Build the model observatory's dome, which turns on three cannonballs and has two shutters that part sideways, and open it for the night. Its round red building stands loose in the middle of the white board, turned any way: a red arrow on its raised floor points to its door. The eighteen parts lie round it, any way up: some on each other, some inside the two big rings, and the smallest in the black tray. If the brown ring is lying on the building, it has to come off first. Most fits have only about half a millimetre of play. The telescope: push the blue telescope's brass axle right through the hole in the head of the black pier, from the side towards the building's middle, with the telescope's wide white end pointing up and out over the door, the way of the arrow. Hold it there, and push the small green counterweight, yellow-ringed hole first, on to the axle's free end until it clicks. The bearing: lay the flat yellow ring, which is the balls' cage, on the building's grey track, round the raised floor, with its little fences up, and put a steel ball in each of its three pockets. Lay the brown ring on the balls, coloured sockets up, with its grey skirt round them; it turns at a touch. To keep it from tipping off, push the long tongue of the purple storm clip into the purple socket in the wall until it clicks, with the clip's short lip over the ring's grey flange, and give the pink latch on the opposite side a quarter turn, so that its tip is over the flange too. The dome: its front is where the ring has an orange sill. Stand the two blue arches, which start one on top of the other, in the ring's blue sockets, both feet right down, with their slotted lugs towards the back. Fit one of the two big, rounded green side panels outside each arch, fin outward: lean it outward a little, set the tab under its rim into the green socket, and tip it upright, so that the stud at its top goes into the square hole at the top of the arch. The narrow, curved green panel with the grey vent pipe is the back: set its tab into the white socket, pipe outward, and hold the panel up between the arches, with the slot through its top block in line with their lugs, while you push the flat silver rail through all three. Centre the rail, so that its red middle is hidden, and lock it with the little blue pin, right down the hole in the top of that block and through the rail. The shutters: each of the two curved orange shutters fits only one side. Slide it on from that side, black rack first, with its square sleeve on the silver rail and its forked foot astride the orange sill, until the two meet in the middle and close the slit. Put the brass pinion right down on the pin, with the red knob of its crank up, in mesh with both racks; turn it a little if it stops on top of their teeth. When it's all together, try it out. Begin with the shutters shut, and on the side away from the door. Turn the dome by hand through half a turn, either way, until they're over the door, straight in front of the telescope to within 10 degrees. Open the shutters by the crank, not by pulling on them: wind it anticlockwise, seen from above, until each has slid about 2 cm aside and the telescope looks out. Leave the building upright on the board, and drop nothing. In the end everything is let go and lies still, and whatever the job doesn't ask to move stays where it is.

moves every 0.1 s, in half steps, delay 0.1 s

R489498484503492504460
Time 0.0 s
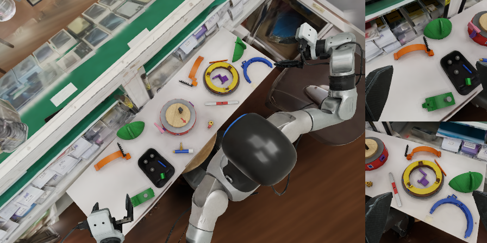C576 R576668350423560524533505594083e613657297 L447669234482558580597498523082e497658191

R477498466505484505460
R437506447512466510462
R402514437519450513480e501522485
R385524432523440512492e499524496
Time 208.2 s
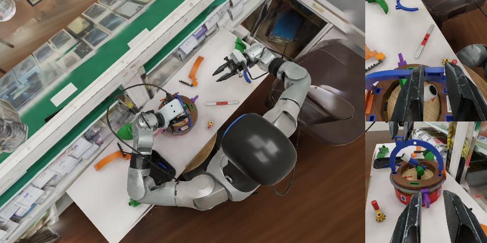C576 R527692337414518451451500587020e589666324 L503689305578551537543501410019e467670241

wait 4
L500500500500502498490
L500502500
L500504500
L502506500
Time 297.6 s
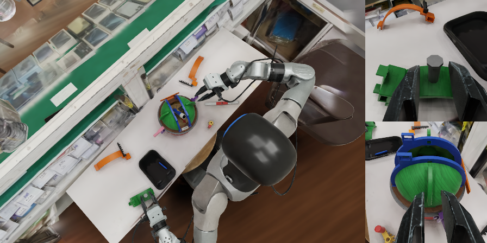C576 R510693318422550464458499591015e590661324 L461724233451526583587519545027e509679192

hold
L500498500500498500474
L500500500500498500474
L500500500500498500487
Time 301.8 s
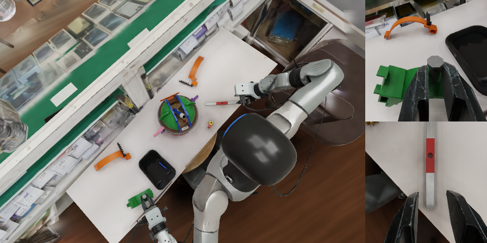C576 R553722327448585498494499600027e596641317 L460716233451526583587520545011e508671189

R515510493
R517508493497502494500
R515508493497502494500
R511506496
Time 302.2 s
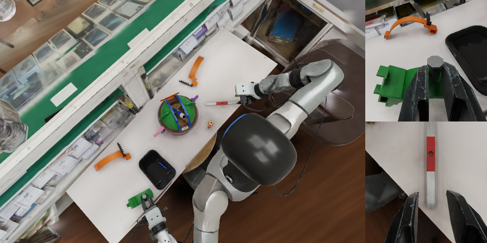C576 R554722327448585497495500600027e596641317 L460716233451526583587520545011e508671189

R508504498
R506504499
hold
hold
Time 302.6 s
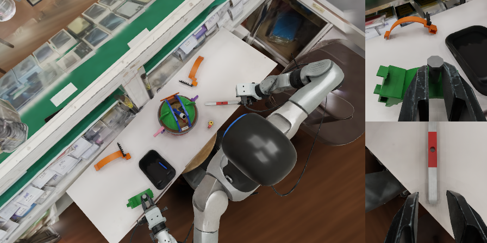C576 R555723326449586497495500600027e596641317 L460716233451526583587520545011e508671189

hold
hold
R494514501
R488524502500498498500
R485526507
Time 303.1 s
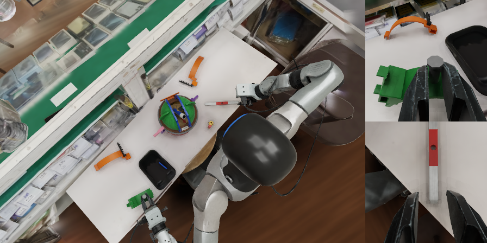C576 R554724326449586497496501600027e597643317 L460716233451526583587520545011e508671189

R491514508
R495512505
R491510504
R488512502
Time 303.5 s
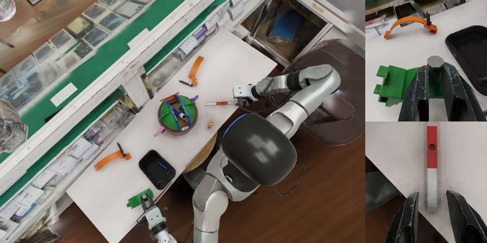C576 R553728327450587497495501600027e599648317 L460716233451526583587520545011e508671189

R493506503
R493504503
R493504503
R490506502
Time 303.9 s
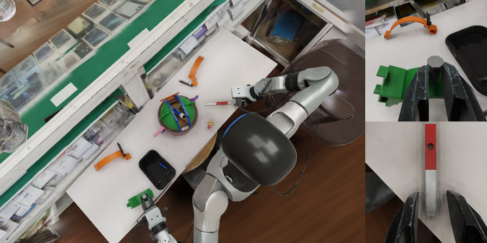C576 R552730327451587497495500600027e599651317 L460716233451526583587520545011e508671189

R490508502
R492506502
R496504501
hold
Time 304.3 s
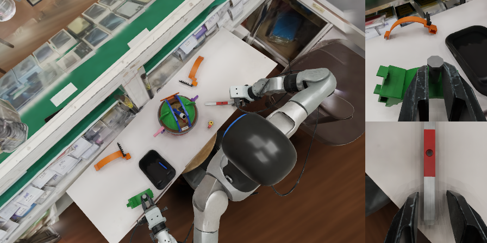C576 R551731327450586497494500600027e600653317 L460716233451526583587520545011e508671189

R502502498
R501502496
R501502496
R502504498
R502504498
R502504498
R502502498
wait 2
R502502498
R502502498
R502502498500500498473
R502502498500500498473
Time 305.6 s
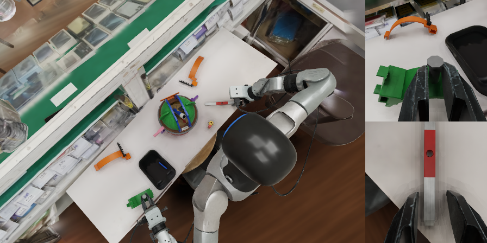C576 R550731327450586497494500600020e600654317 L460716233451526583587520545011e508671189

R502502498500500498486
R502502498500500498489
R502502498500500498489
R502502498500500500489
R502502498
R504502497
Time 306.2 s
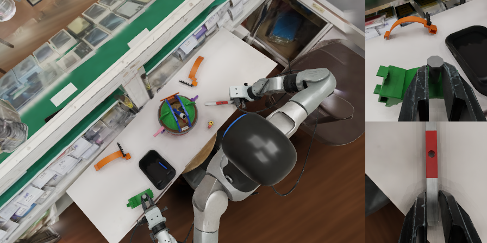C576 R550731327450586497494500600012e600654317 L460716233451526583587520545011e508671189

R504504497
R504504497
R504488497
R503472495
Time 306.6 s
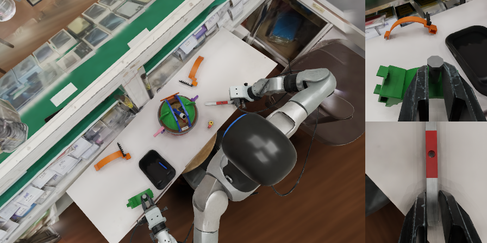C576 R551731328450586498494499600012e599653317 L460716233451526583587520545011e508671189

R501460496
R485450499
R481464497499500506490
R483480497497500507490
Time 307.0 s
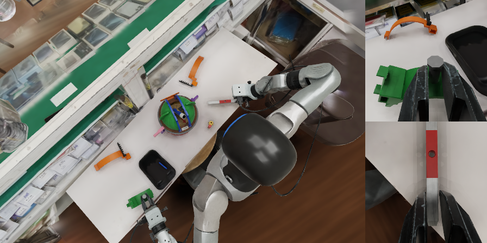C576 R553726327453588498494499600012e598646317 L460716233451526583587520545011e508671189

R487490498
R490492502
R492494502
R492494502
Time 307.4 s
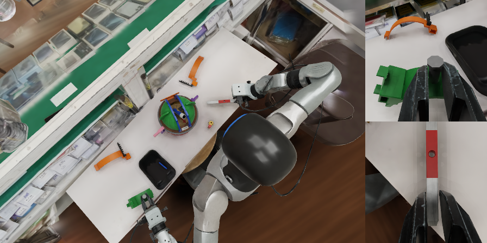C576 R552724327451587497494500600012e597645317 L460716233451526583587520545011e508671189

R494496501
R496496503
R496498503
hold
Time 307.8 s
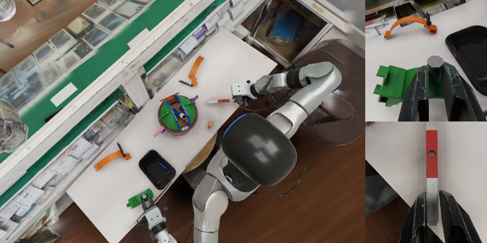C576 R551724327450587497494500600012e597645317 L460716233451526583587520545011e508671189

hold
hold
hold
R498480498502496498490 L510484512501506504490
R495458497502490498490 L519468525502514510490
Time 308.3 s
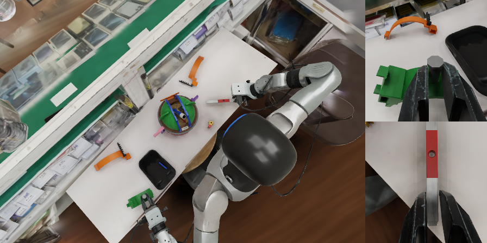C576 R551723328450587497494500600012e596643317 L461716233451526583587520545011e508671189

R480428490502474498490 L543458555503534524490
R468412480498460500490 L562460578504548534490
R458404473498458502490 L578468587505558538490
R456406470494462503490 L582474586507560537490
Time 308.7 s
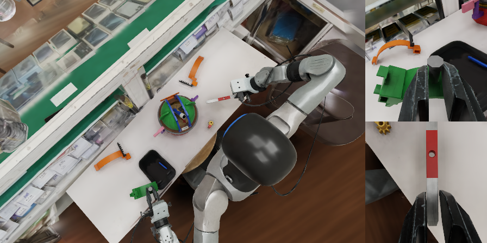C576 R548711327454588492477497597012e591632315 L468710242466519592591531527011e508670189

R457418469493474503490 L581478582507560537490
R470436473492484500490 L580482578509560537490
R477456476491492498490 L581486574509560537490
R472466479494494499490 L583488570509560535490
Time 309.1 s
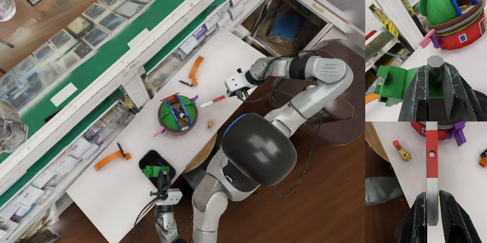C576 R539696322453586481460498591012e591627310 L481706257498510599586551497011e507675191

R470480483e513524514 L582488566509560535490
R473492487e517536523 L581488564511560535490
R487498494 L581492562511560535490e468546537
R500502500 L579494560511560535490e462546544
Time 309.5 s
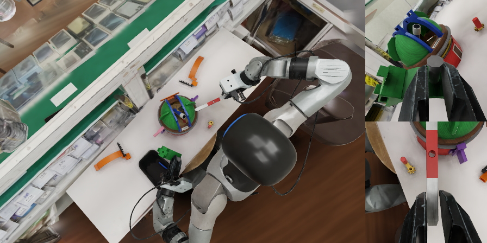C576 R534692319453585477457500590012e593630312 L495704269532508595566570472011e501682196

R499498504 L570492556510554531490
R496498503 L563494551507548527490
R497498505e507514505 L549496545506540521490
R496498503e507514507 L539496541506534519490
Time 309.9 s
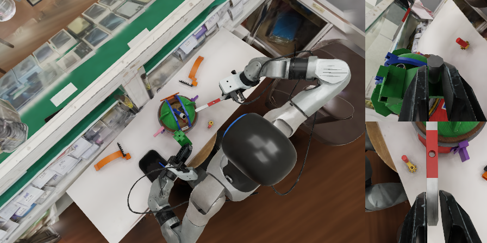C576 R534692319454586478457501590012e593631312 L505702279558511581540582460011e494689204

R502502502 L523496536504524511490
R506506501 L510496533503516507490
L504496520502508502490
L502494512
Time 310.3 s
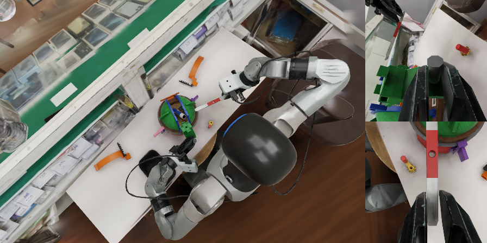C576 R534692319454586478458501591012e594632313 L509702284567515572527586456011e489691211

L501492506
L501490506
L502488508
L502488508
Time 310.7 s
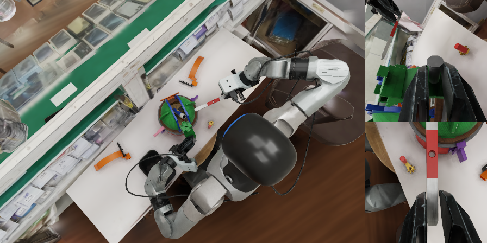C576 R534692319454586478458500591012e594632313 L509703285568516572527585456011e488691211

L501490506
L502494502
hold
hold
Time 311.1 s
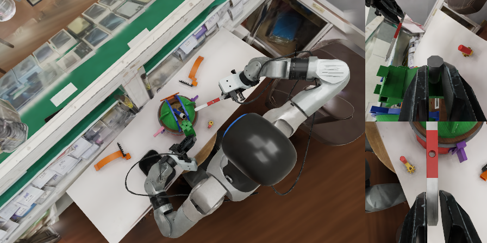C576 R534692319454586478458500591011e594632313 L509702285568514572527586457011e488692212

hold
hold
L492498500500516500490
L485498499500532502490
L481502496498540500490
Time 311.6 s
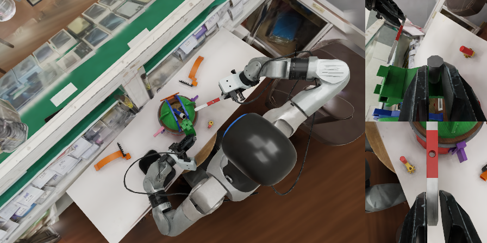C576 R534692319454586478458500591011e594632313 L508701286572514568524587457011e485691215

L484506489496542499490
L487506494495526497490
L488508500495510497490
L490508502
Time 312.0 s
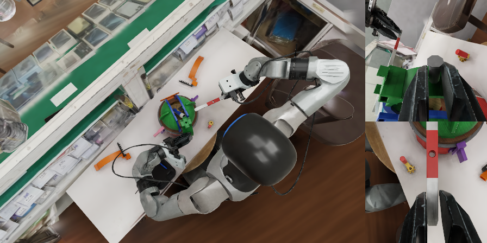C576 R534692319454586478458500591011e594632313 L506700286585514551514587452011e477688226

L489502506
L489500504500496502490
L493500503500492502490
L495500507500488502490
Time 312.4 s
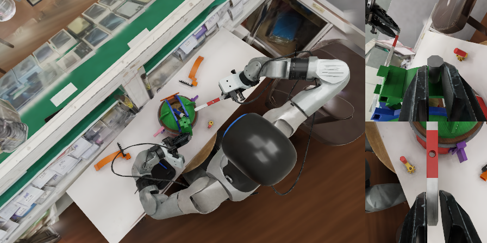C576 R534692319454586478458500591011e594632313 L505701286585514551515586451011e476688227

L498500511501486504490
L496500513501486504490e519516484
L496500513501486504490e520518486
L494500513501486504490
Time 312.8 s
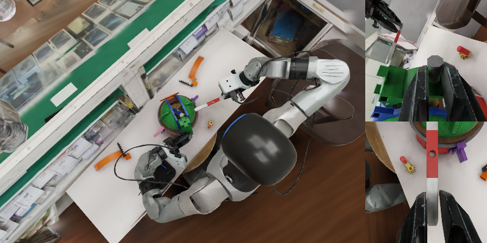C576 R534692319454586478458500591011e594632313 L506701288581513557519586452011e479690224

L494500511501488506490
L494502509501492504490
L493500507500494502490
L493500505
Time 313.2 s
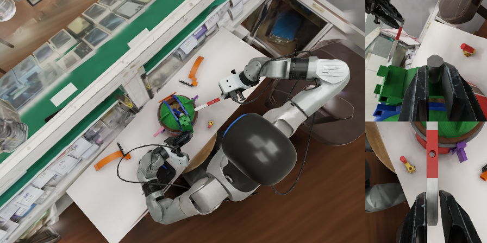C576 R534692319454586478458500591011e594632313 L506701289579514560520586454011e481692223

L493502503
L493502503
L493502503
L493502503
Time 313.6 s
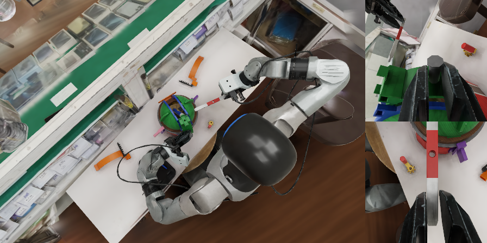C576 R534692319454586478458500591011e594632313 L506701289578514561520586454011e481692222

L494502503
L496502501
hold
hold
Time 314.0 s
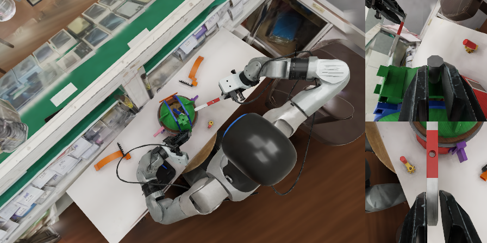C576 R534692319454586478458500591011e594632313 L505701290577514562521586454011e481692222

hold
hold
hold
hold
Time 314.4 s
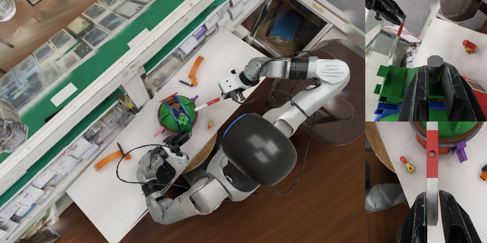C576 R534692319454586478458500591012e594632313 L505701289577514562521586454011e481692222

L505500503498492502490
L507500507496486503490
L506496509499486504490
L498494513503492504490
L496494513
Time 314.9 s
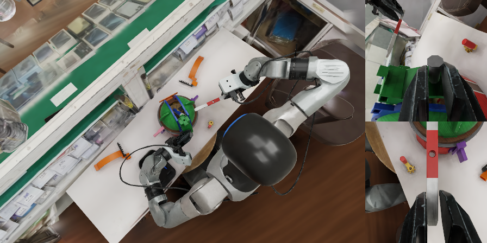C576 R534692319454586478458500591012e594632313 L506702290573517566523586454011e483692219

L494496513
L494496513
L496498509
L501500504
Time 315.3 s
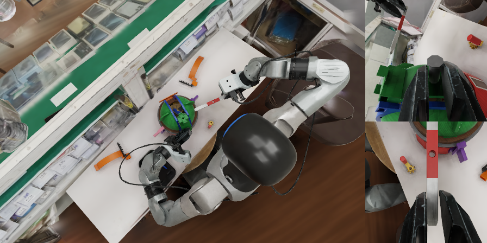C576 R534692319454586478458500591012e594632313 L505701292572517567522586455011e483693220

hold
L502498502
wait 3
L497496507502500502490
L494494511505500503490
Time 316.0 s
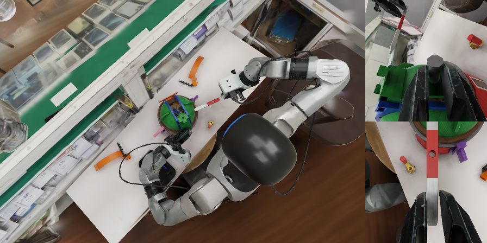C576 R534692319454586478458500591012e594632313 L505701292572516567522586455011e483693221

L494494511507500503490
L495498507507500503490
L493500507507500505490
L492500512512500508490
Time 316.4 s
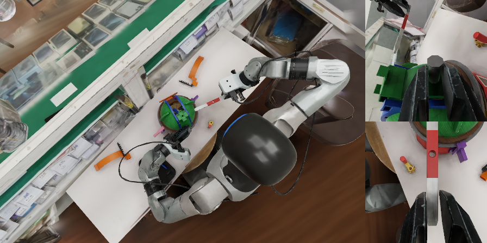C576 R534692319454586478458500591012e594632313 L504700294572515567521588458011e483693223

L492500512512500508490
L493500505507498505490
L494500501
L496498501
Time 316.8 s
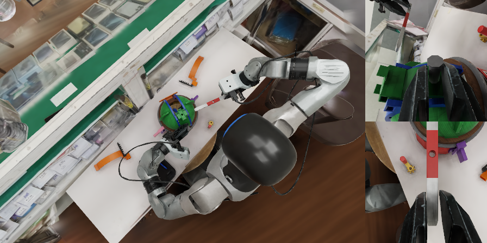C576 R534692319454586478458500591012e594632313 L504700295572514568519591462011e483694225

hold
hold
hold
hold
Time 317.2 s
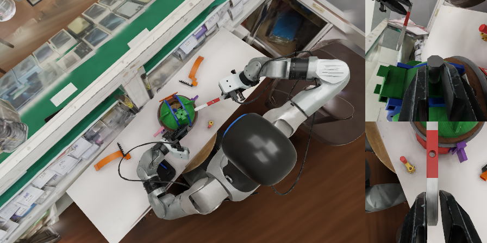C576 R534692319454586478458500591012e594632313 L503700295572513568519591463011e483694225

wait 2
L500504500
L498506502
L498504502
hold
L500500502
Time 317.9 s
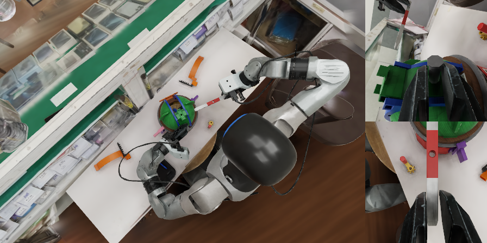C576 R534692319454586478458500591012e594632313 L503701295571514569519591462011e483695225

L500502502
hold
L498502502
L500502502
